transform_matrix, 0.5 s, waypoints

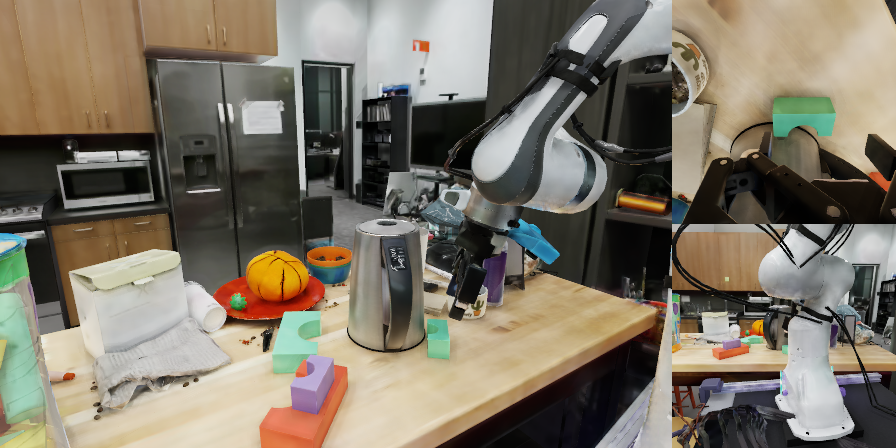R 342 -31 86, 21 18 -96, -62 78 1, 88. Camera -25 515 408, 76 -60 -26, -62 -78 -2
matrix: -0.754 -0.621 0.212 0.342 -0.595 0.783 0.178 -0.031 -0.277 0.008 -0.961 0.086; gripper: 0.088

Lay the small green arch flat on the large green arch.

matrix: -0.737 -0.642 0.212 0.348 -0.617 0.767 0.176 -0.035 -0.276 -0.001 -0.961 0.082
